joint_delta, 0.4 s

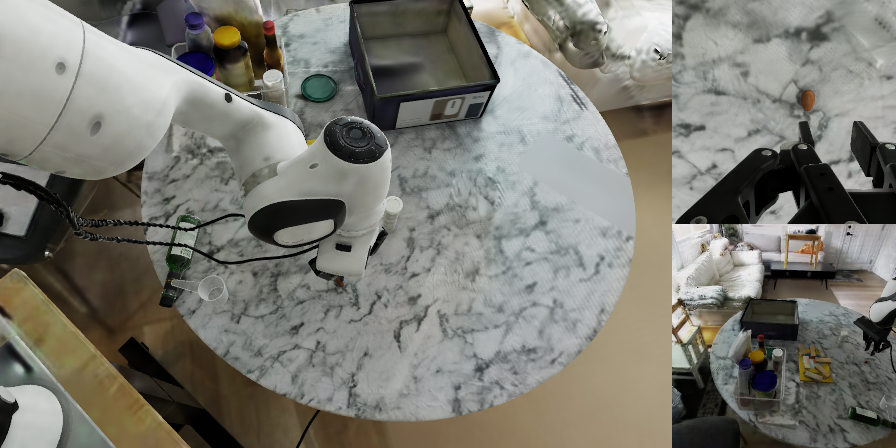R joints 1 27 -24 -120 14 144 74, 527 -234 66, -2 -2 -100, 95 -30 -1, 34. Camera 300 -388 774, 35 29 -89, 64 -77 1

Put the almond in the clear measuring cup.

R497481506472515513491501
